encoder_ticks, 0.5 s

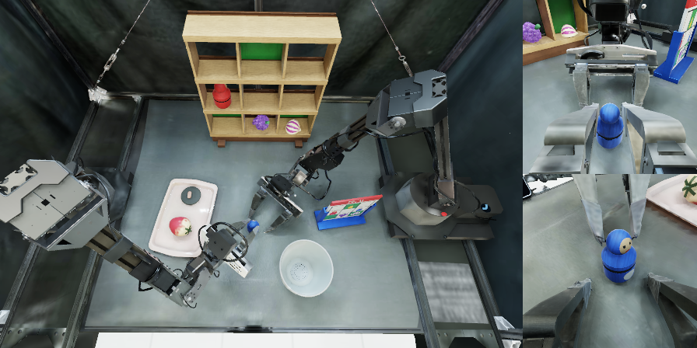R joints -16 34 33 -75 -60 24, -51 -11 12, -68 62 -38, 67 74 -1, 55. L joints -37 38 18 -95 -77 35, -74 10 58, 72 -64 -25, -67 -75 0, 21. Camera -259 -7 723, 46 -1 -89, 1 -100 2
1862,2434,2426,1197,1368,2324,55,1631,2480,2253,969,1177,2450,21

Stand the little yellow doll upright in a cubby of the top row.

1893,2443,2399,1214,1380,2335,54,1631,2480,2253,969,1177,2450,0
